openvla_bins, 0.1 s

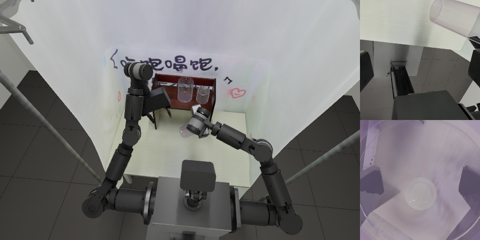R 98 31 1119, 1 21 98, 26 94 -20, 67. L -93 -13 1012, 33 60 73, 94 -30 -17, 85. Camera 1310, 2 -56 -83

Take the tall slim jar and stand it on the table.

135 131 147 129 133 109 168 128 128 128 128 128 128 255
